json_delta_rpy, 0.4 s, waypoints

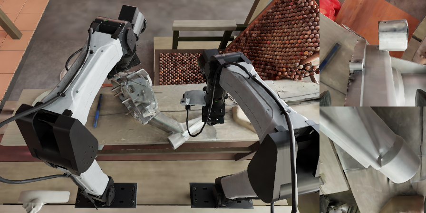R 261 -169 124, -4 -12 -99, 99 -14 -2, 81. L 397 156 213, 39 32 -86, 57 -82 -4, 70. Camera -7 6 696, 46 1 -89, 0 -100 -1

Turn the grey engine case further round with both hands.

{"right": {"position": {"x": 12.5, "y": 13.5, "z": 2.1}, "rotation": {"roll": 3.7, "pitch": -4.9, "yaw": -42.9}, "grip": 0.82}, "left": {"position": {"x": 53.6, "y": 7.6, "z": -29.5}, "rotation": {"roll": -8.1, "pitch": 3.5, "yaw": 1.3}, "grip": 0.71}}
